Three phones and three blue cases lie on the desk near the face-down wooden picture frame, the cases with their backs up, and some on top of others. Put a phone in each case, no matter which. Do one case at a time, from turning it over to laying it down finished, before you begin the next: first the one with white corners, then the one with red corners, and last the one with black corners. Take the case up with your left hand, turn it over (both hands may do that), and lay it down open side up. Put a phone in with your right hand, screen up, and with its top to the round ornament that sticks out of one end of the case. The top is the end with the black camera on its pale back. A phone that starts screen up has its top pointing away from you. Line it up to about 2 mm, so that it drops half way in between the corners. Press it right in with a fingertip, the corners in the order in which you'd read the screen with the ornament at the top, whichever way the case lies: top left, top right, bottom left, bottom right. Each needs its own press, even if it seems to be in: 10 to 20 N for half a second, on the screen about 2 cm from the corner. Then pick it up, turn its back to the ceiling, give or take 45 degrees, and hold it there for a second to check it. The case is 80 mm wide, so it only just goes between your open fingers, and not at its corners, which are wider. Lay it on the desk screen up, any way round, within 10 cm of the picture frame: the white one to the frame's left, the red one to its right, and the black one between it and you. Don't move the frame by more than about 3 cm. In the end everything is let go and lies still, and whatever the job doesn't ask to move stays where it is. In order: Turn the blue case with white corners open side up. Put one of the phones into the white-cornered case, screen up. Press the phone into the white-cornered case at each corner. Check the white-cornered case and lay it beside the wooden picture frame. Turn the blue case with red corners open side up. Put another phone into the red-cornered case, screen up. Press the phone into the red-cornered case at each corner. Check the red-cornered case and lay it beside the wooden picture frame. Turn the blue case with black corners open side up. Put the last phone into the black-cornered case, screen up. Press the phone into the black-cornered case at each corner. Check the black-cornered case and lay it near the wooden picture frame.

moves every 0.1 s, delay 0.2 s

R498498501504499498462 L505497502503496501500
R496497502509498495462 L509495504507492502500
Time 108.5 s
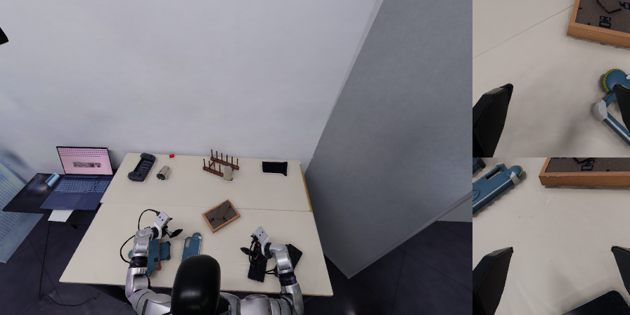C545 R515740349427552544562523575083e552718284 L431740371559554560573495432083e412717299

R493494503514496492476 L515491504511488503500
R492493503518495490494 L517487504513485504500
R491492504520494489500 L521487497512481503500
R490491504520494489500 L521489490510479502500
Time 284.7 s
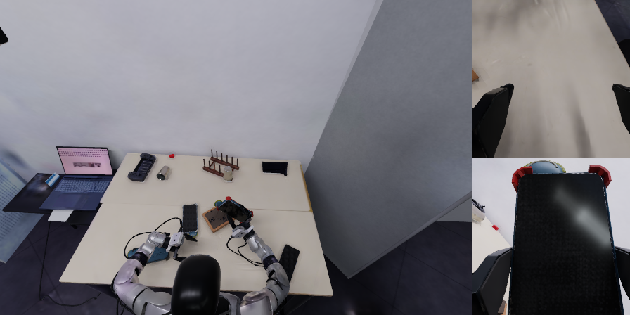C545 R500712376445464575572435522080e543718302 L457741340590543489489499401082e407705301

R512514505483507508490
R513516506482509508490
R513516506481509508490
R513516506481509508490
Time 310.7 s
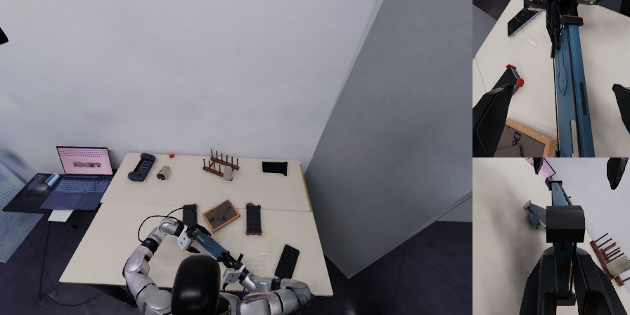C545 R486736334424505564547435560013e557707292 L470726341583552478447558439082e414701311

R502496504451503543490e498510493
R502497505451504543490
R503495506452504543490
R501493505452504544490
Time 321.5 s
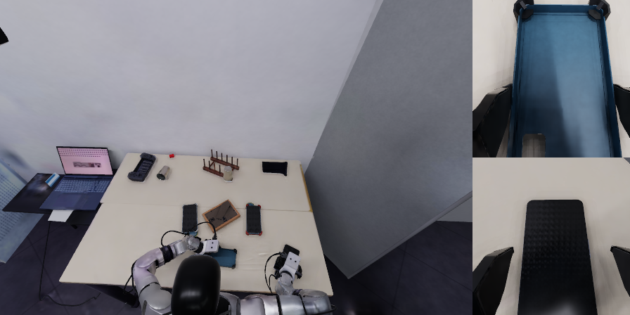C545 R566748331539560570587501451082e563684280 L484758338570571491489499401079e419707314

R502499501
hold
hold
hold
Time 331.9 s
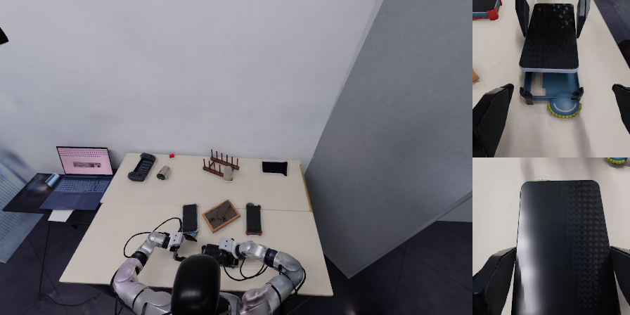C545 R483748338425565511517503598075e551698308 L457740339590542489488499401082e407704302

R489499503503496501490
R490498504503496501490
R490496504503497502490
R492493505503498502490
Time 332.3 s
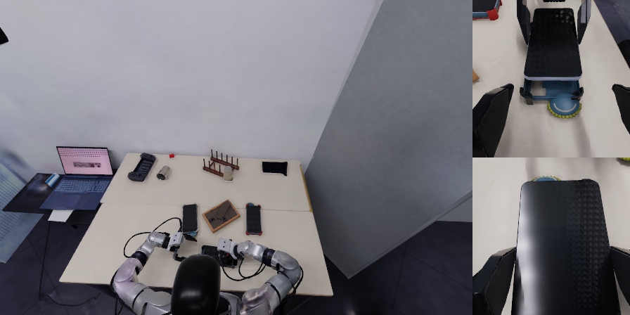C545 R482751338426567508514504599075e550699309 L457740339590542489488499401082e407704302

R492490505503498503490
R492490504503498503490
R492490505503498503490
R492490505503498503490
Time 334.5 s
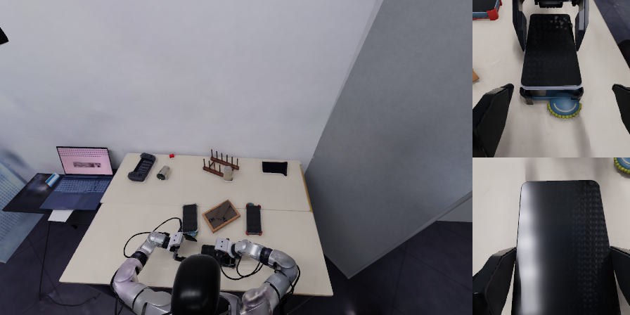C545 R479751339425565508511500599075e548701310 L457740339590542489488499401082e407704302

R500504498
R500503498
R500502499
hold
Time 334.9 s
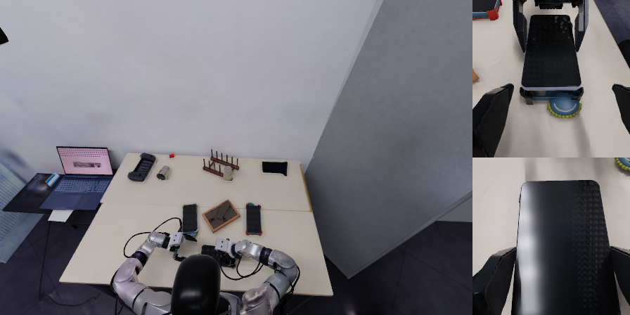C545 R479751339425565508511501599075e548701310 L457740339590542489488499401082e407704302

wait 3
R500501499
hold
R500503499
R500504500
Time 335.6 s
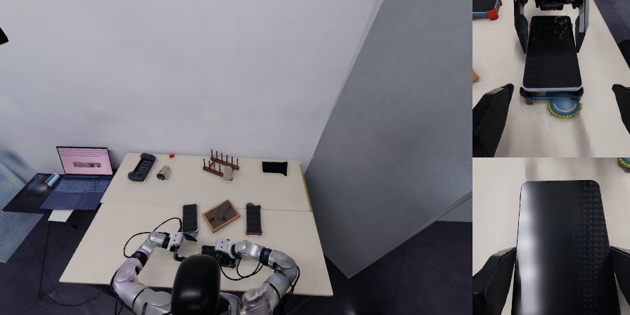C545 R479752339425565507511501599075e548701310 L457740339590542489488499401082e407704302

R500505500
R501504500
R501503500
R500503500
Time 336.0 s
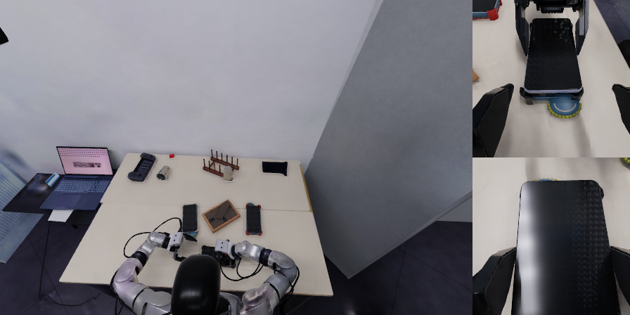C545 R479753339425565507511501599075e547702310 L457740339590542489488499401082e407704302

R500503500
R501502500
hold
hold
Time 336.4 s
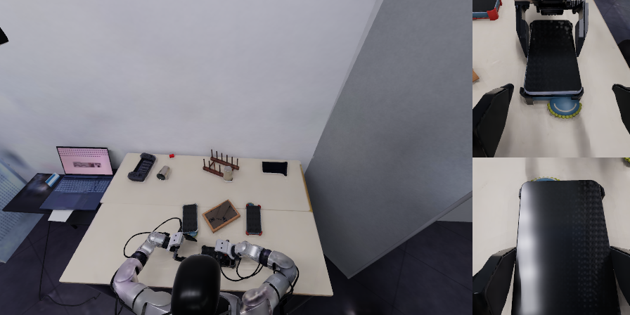C545 R479754339424565507511501599075e547703310 L457740339590542489488499401082e407704302

hold
R501501500499501500514
R501501500499501500508
R501500500500501500506
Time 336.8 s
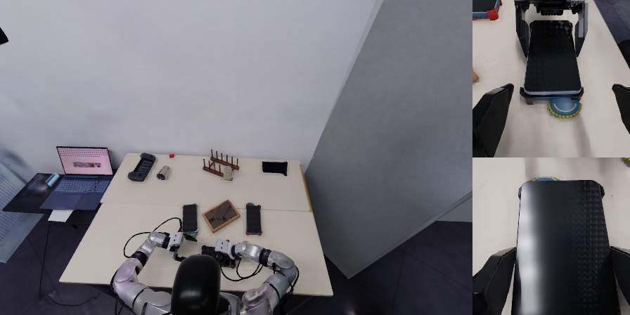C545 R479754339424565508511501599075e547703310 L457740339590542489488499401082e407704302

hold
hold
hold
R500497500
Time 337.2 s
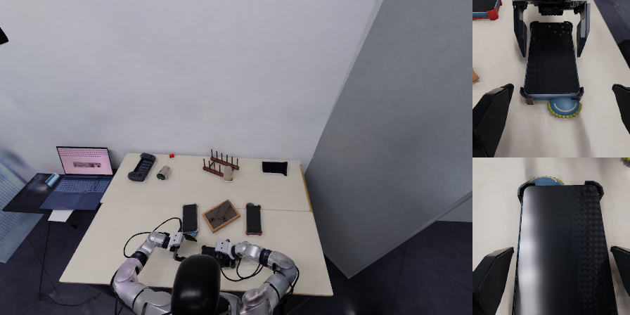C545 R479754339424565508511501599082e547703310 L457740339590542489488499401082e407704302

R500493500
R498484500499499498500
R495477500500498497500
R490472497499497492460
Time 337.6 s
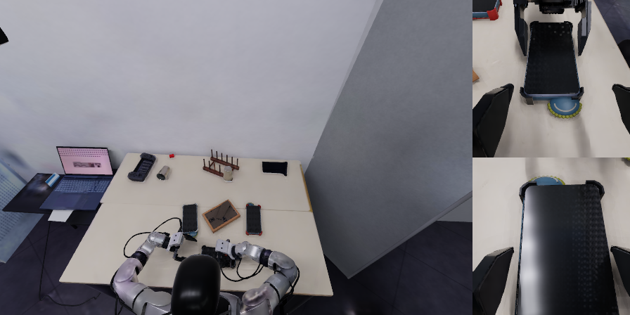C545 R479753339425566508511501599082e547701310 L457740339590542489488499401082e407704302

R486471495499496488460
R482478493498494484460
R480487490497493482460
R483503492497495482464
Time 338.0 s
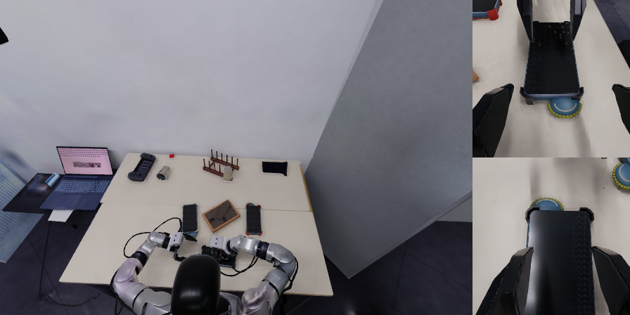C545 R475743339432573505506499600043e544694315 L457740339590542489488499401082e407704302

R489514497498497484480
R493518499499498486500
R496512502500499491500
R498509503501500493500
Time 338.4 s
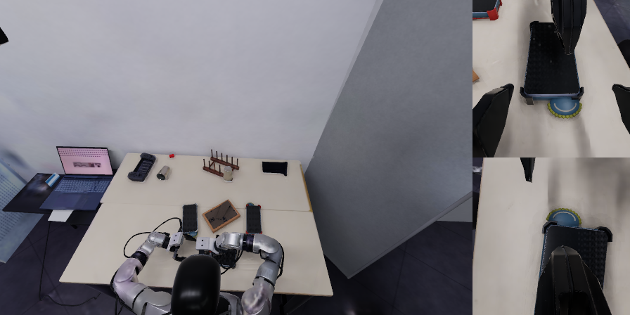C545 R468743335447585497497502600000e533691323 L457740339590542489488499401082e407704302

R498509503501500495500
R496508503501499496500
R497507504501499496500
R497507504502499496500
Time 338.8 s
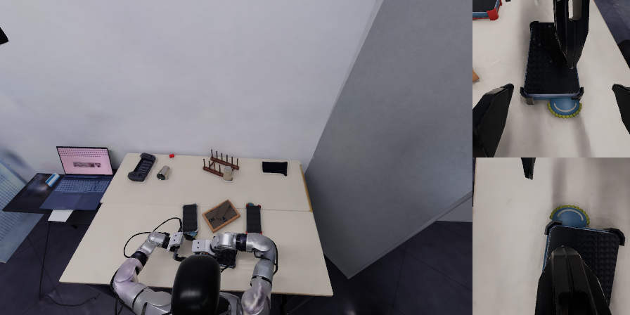C545 R467747334454589495496503600000e527691324 L457740339590542489488499401082e407704302

R497507503502499496500
R497506503502499496500
R498503504502499497500
R499501504
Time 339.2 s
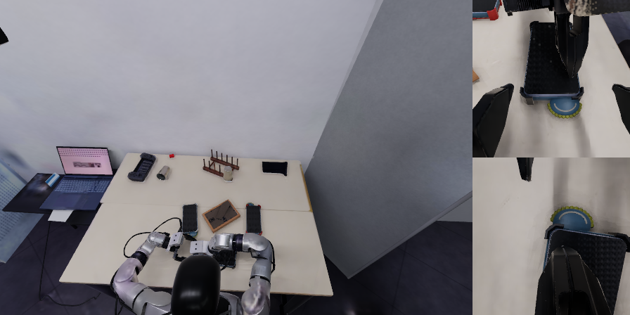C545 R466750334457590495495503600000e524692325 L457740339590542489488499401082e407704302

R500500504
R499499503
R499499503
R499499503
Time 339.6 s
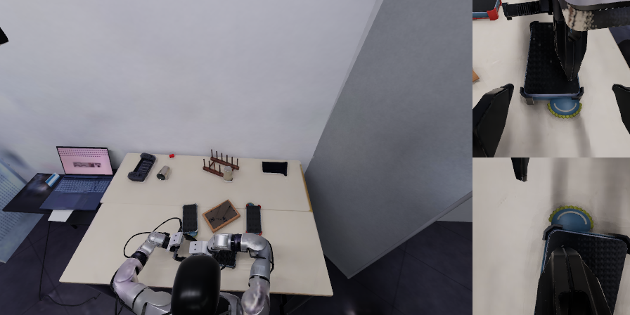C545 R466751334459591495494503600000e523692325 L457740339590542489488499401082e407704302

R500499503
hold
hold
hold
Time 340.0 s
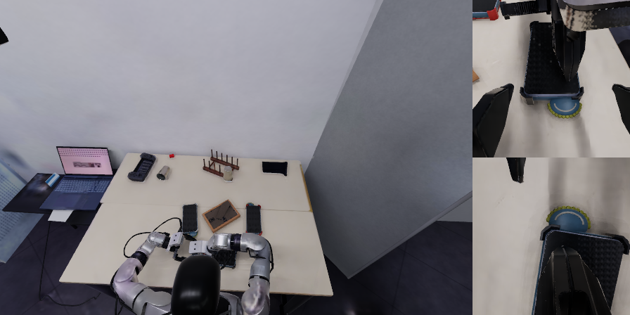C545 R465750335459591496494502600000e522692325 L457740339590542489488499401082e407704302

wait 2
R500504500
R499507500
R499510499
R501511499
R504512498499501499500
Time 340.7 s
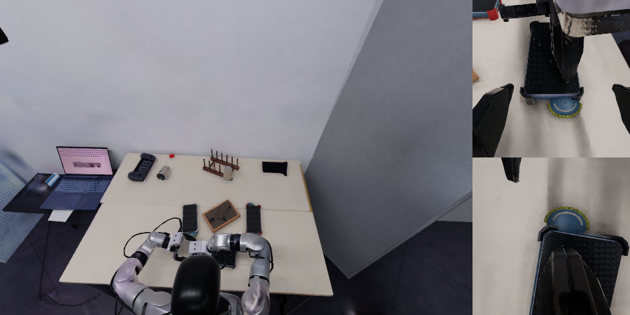C545 R465751335459591496494501600000e522692325 L457740339590542489488499401082e407704302

R506511497
R506510497498501498500
R509511497498501497500
R511513496498502496500
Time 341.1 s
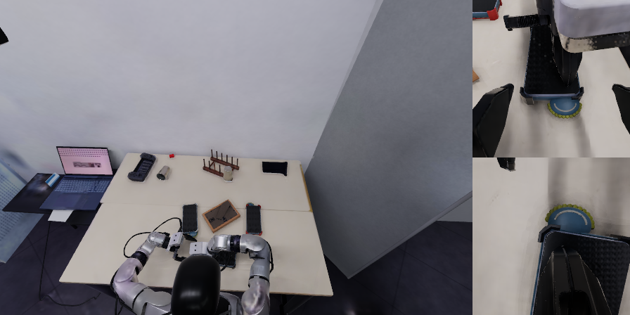C545 R465754335459591496494502600000e522694325 L457740339590542489488499401082e407704302

R512514495497502495500
R514514495497502494500
R514514494497502494500
R513513495497502495500
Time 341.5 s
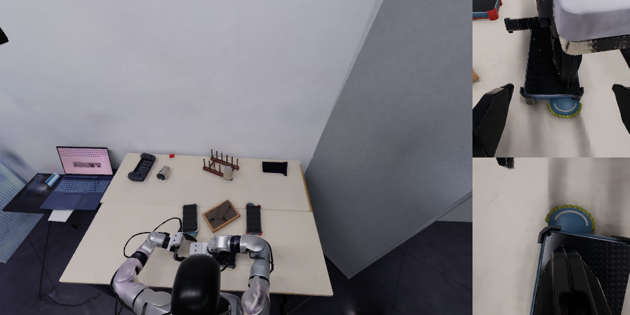C545 R465754335458591496494502600000e522694325 L457740339590542489488499401082e407704302

R513513495497502495500
R513513495497502495500
R513513495497502495500
R513513495497502495500
R513513495497502495500
R513513495497502495500
R513513495497502495500
R512513495497502495500
R513513495497502495500
R513513495497502495500
R513513495497502495500
R510510496498502496500
R508508496498502497500
R504504498499501498500
R502501499499501499500
R501497499
R499492499500501500500
R500489508
R499487515
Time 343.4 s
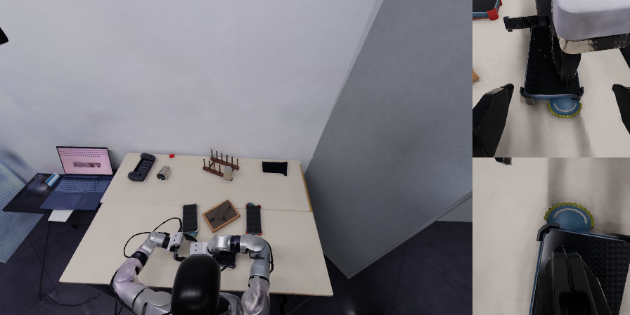C545 R466754335460591496494501600000e522694325 L457740339590542489488499401082e407704302

R502492526
R505498530
R504501523
R502505514
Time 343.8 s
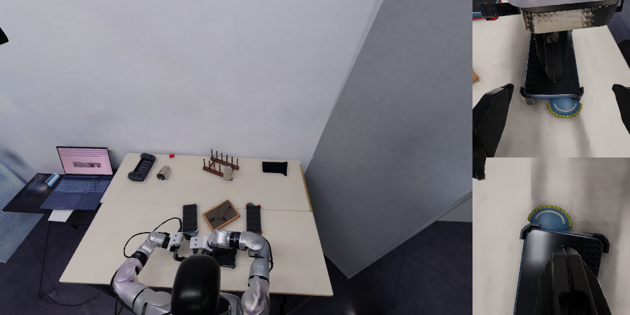C545 R466751341459591496495502600000e521691325 L457740339590542489488499401082e407704302

R501508508
R501509504
R502510501
R504511498499500499500
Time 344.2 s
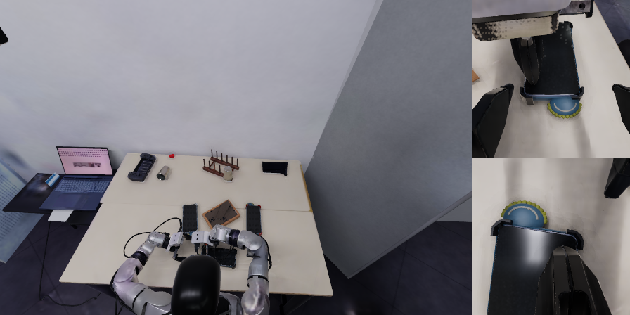C545 R466752346459591497495501600000e520692325 L457740339590542489488499401082e407704302

R505511498498500498500
R506510498498501498500
R508512497498502497500
R510512495498502496500
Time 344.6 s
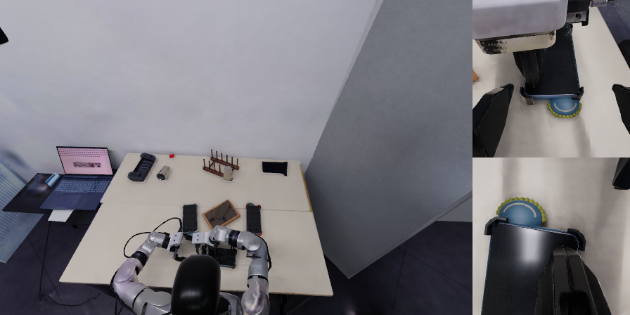C545 R466754346459591496494501600000e519693325 L457740339590542489488499401082e407704302

R512514494497502496500
R513516493497502495500
R512515494497502495500
R511514494497502496500
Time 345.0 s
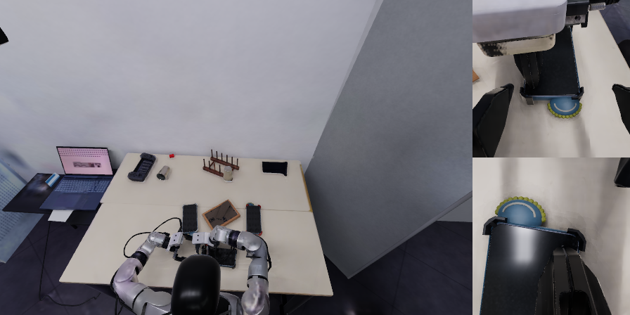C545 R466754346458591496494501600000e519693325 L457740339590542489488499401082e407704302

R511514494497502496500
R511514493497502496500
R511514494497502496500
R511514494497502496500
R511514494496502495500
R511514494496502495500
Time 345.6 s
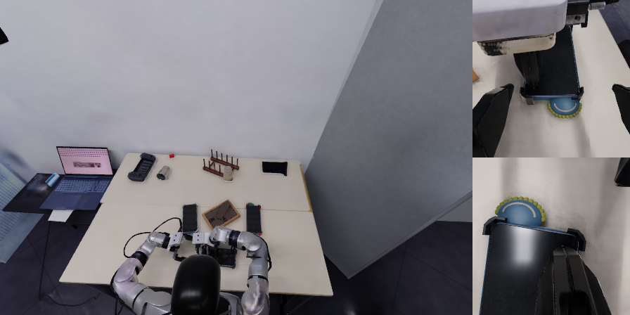C545 R466754346458591497494501600000e519693325 L457740339590542489488499401082e407704302

R511514494497502495500
R511514493497502496500
R511514493497502496500
R511514494497502495500
R511514494497502495500
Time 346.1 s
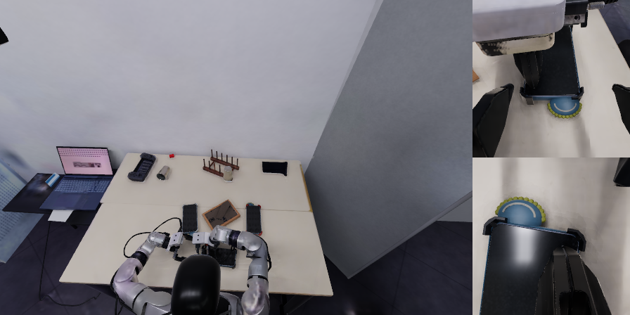C545 R466754346458591496494501600000e519693325 L457740339590542489488499401082e407704302

R511514494497502495500
R508511494497501496500
R506508495498501497500
R503504497498501498500
R501500498499500499500
R501496499499501500500
R500491499
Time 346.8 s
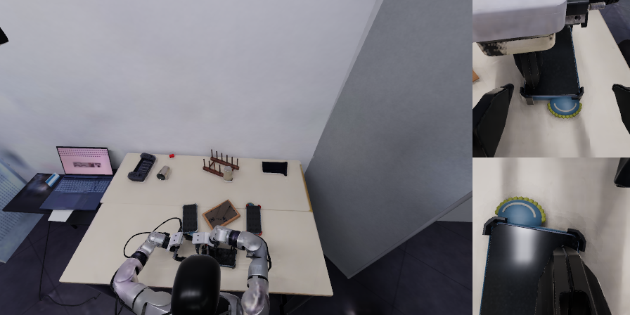C545 R466754346459591496494501600000e519693325 L457740339590542489488499401082e407704302

R509489495
R518488491
R529493485
R531497479
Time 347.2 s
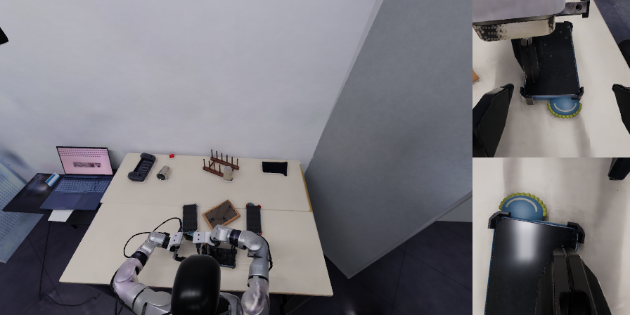C545 R469752346460591497495501600000e522691325 L457740339590542489488499401082e407704302

R531500478
R531501477
R533502477
R533502478
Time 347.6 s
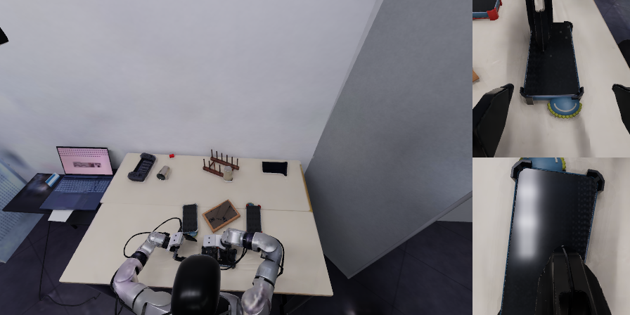C545 R481750341460591497496501600000e534689322 L457740339590542489488499401082e407704302

R530503479
R526504481
R521504484
R512507489e512506489
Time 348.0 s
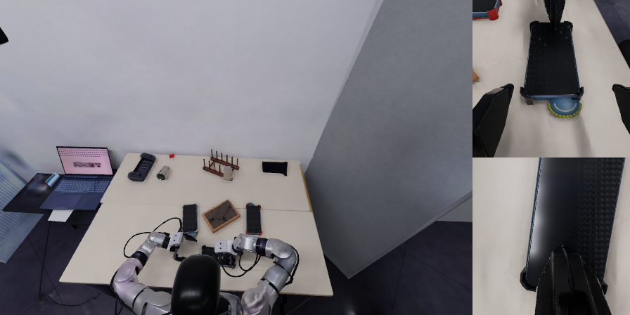C545 R493751335459591497496502600000e545687316 L457740339590542489488499401082e407704302

R507510492e507509493
R503510497
R501508499
R503509498
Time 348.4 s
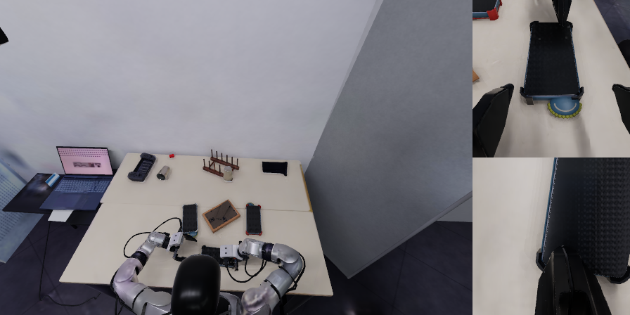C545 R497753332459591496495502600000e549688312 L457740339590542489488499401082e407704302

R505510496499501499500
R508511494498501497500
R510512493497502496500
R512514492496502496500
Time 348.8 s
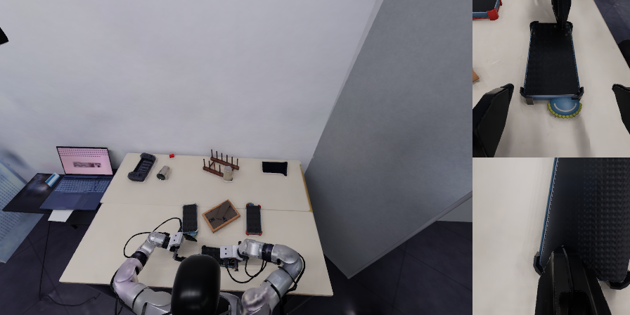C545 R497754332457590497494501600000e549689312 L457740339590542489488499401082e407704302

R513515491495503495500
R513514491495503495500
R513513491496503495500
R512512492496503495500
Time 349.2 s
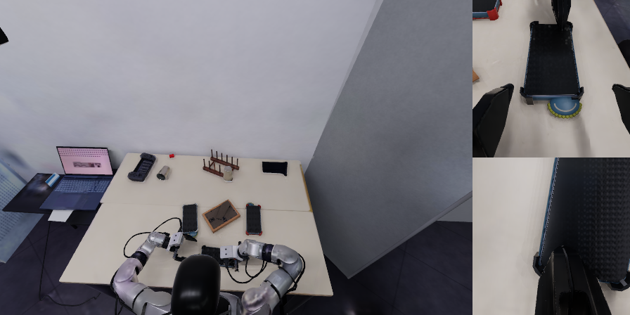C545 R497755332457590497493500600000e549689312 L457740339590542489488499401082e407704302

R512513492496503495500
R512513492496503495500
R512513492496503495500
R512512492496503495500
R512512492496503495500
R512513492496503495500
R512513492496503495500
R512512492496503495500
R512512492496503495500
R512513492496503495500
R509510493496502496500
R506507495497502497500
R504502496498502498500
R502498497498501499500
R502494502
R502489506
R502491519
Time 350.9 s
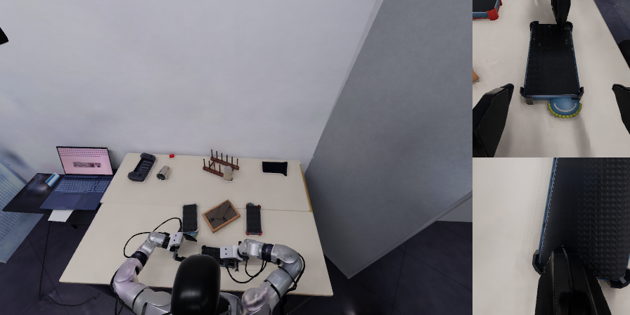C545 R497754332459591497493501600000e549689312 L457740339590542489488499401082e407704302

R504496525
R504499525
R504503519
R503507513
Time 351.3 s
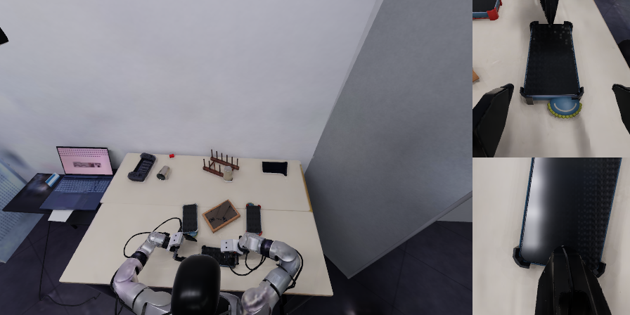C545 R498752338459591495494503600000e547688314 L457740339590542489488499401082e407704302

R502510507
R503511501
R504511497
R505510496499501499500
